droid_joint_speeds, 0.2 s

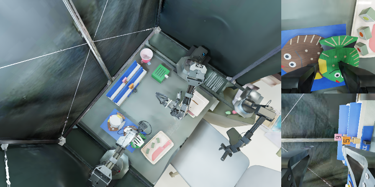R joints 21 26 13 -70 112 -136, 60 -97 207, 99 -12 -2, -2 0 -100, 53. L joints 4 -15 41 -7 65 12, -2 232 112, -11 2 -99, -99 10 11, 42. Camera -40 195 1511, 14 -17 -97, -78 -62 -1

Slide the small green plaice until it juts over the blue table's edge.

[0.00, 0.00, 0.00, 0.00, 0.00, 0.00, 0.11, -0.05, -0.22, -0.33, 0.09, 0.47, -0.11, 0.31]
